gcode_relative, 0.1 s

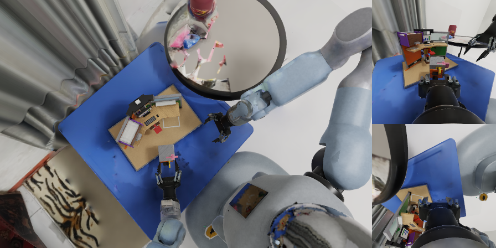R 300 -123 111, 19 45 -87, -93 38 0, 76. L 344 76 72, 65 -58 -49, -65 -76 2, 60. Camera 267 52 1304, 10 -11 -99, -73 -69 0

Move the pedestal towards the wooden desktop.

T1 G91 G1 X0.0 Y0.0 Z0.0 A0.0 B0.0 C0.0 S77.3
T2 G91 G1 X3.5 Y-12.9 Z-2.8 A0.2 B-0.2 C-1.8 S18.7
